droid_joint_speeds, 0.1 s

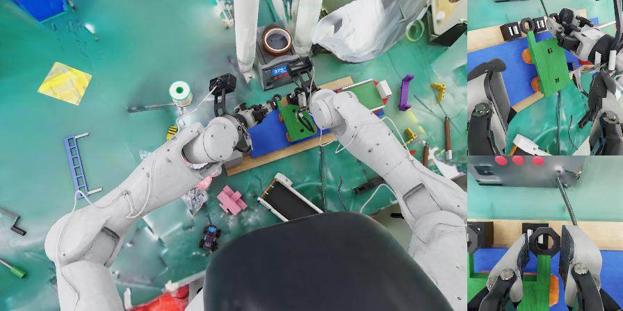R joints -48 -47 44 -82 -37 20 47, 556 -283 68, 59 6 -80, 11 -99 0, 28. L joints 23 -72 -13 -88 -24 35 -15, 486 -122 208, 44 -66 -61, -19 -73 65, 70. Camera 193 25 1044, 21 -5 -98, -25 -97 0

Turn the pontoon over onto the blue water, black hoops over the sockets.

[0.01, -0.04, -0.03, -0.01, -0.03, 0.05, 0.01, 1.00, 0.00, 0.00, 0.00, 0.00, 0.00, 0.00, 0.00, 0.42]
